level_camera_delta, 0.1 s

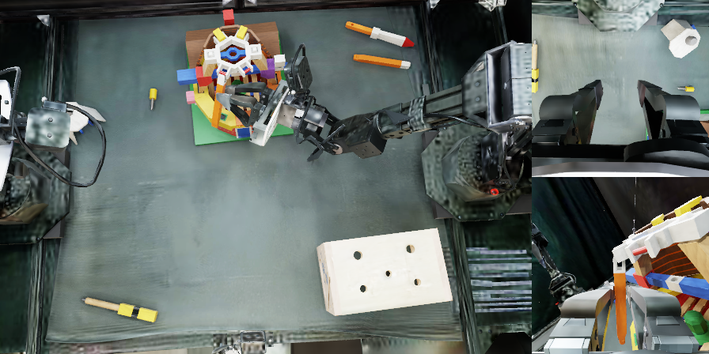R -71 713 318, -92 -1 39, 33 51 79, 12. L -362 628 178, 0 100 1, -6 -1 100, 37. Camera 901, 0 97 23, 100 0 0

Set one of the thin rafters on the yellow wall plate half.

R502495504501500500488 L500500500500500500501
